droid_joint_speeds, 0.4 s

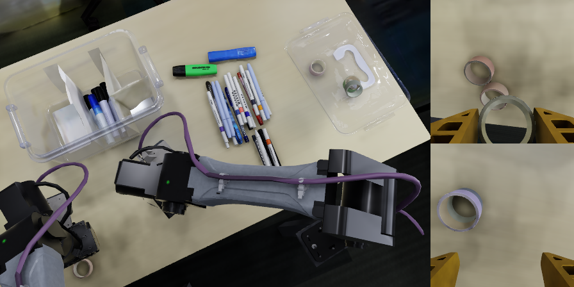R joints 50 108 78 -57 6 41, 242 37 69, 12 -1 -99, 16 -99 3, 61. L joints 6 86 58 -61 -8 11, 244 278 83, -1 14 -99, -8 -99 -14, 38. Camera 129 27 830, 21 -12 -97, -50 -86 0

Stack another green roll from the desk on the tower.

[-0.59, -0.83, -0.70, -0.08, -0.17, -1.35, 0.34, -0.84, -0.31, -0.31, 0.63, -0.40, -0.72, 1.00]
